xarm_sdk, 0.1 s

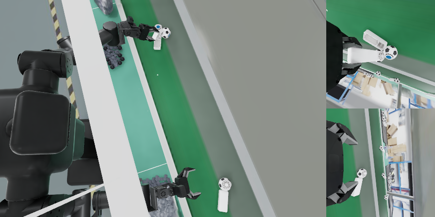R 564 -218 140, 95 16 -28, 16 -99 -5, 107. L 379 673 97, 79 18 -59, 47 43 77, 48. Camera 387 -102 1158, 1 26 -97, 100 -5 0
right.set_servo_cartesian([564.3, -217.8, 140.1, -170.8, -73.4, 0.3])
right.set_gripper_position(850)
left.set_servo_cartesian([378.8, 672.8, 97.1, 127.4, 14.8, 113.9])
left.set_gripper_position(386)

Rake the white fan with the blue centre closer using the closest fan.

left.set_servo_cartesian([325.7, 661.6, 91.9, 128.8, 14.4, 104.4])
left.set_gripper_position(214)
